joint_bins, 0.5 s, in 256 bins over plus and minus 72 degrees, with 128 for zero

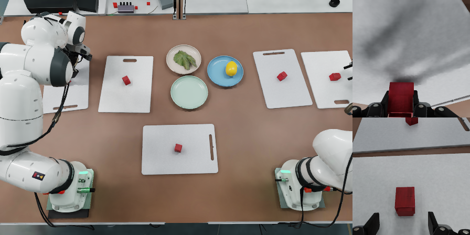R joints -56 63 17 -60 13 89 -138, 524 -888 57, -1 68 -73, 100 1 0, 67. L joints -20 50 23 -90 9 99 38, 520 639 36, -58 41 -70, -63 -78 6, 32. Camera -92 26 1038, 36 1 -93, -1 -100 -1

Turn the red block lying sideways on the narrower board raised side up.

128 128 128 127 128 128 128 194 128 128 128 128 128 128 128 0
